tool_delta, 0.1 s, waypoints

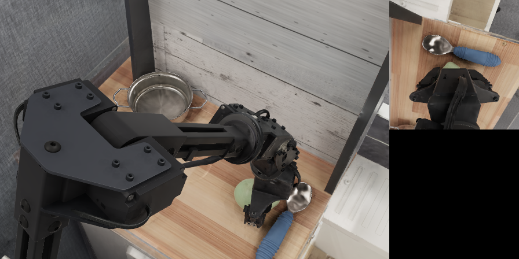R 86 593 305, 2 100 3, -32 3 -95, 54. Camera 611, 0 81 58, 100 0 0

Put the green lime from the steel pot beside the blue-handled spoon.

R500498491502501499502
